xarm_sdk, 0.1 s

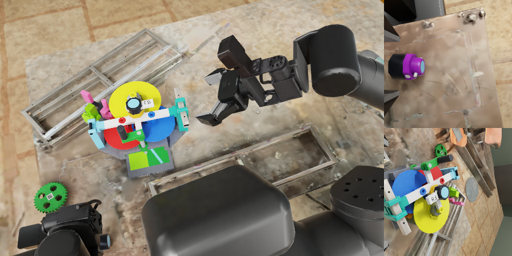R 389 -115 327, 43 69 -58, 85 -53 0, 107. L 229 234 71, 0 1 -100, 99 -16 -1, 64. Camera 12 44 877, 48 -18 -86, -35 -94 0
right.set_servo_cartesian([389.1, -114.7, 326.8, 179.5, -54.7, 58.4])
right.set_gripper_position(850)
left.set_servo_cartesian([228.9, 233.8, 71.3, -179.7, -0.3, 80.8])
left.set_gripper_position(509)

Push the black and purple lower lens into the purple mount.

right.set_servo_cartesian([389.1, -114.9, 326.5, 179.6, -54.6, 58.4])
left.set_servo_cartesian([228.8, 232.1, 63.3, -179.7, -0.3, 80.8])
left.set_gripper_position(503)
